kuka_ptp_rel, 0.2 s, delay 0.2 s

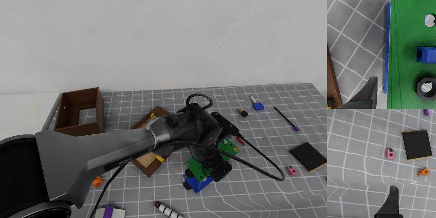R joints -5 34 -36 -6 64 -19, 152 -332 229, 51 -15 -85, 18 -94 28, 60. L joints -58 112 -81 0 50 -5, 238 -65 120, 14 -21 -97, -82 -57 1, 86. Camera 11 38 597, 66 2 -75, 0 -100 -3

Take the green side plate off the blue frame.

R: GRIP(60.1)
L: PTP_REL {A1 -0.07, A2 0.24, A3 0.08, A4 0.02, A5 -0.33, A6 -0.08}
L: GRIP(87.0)
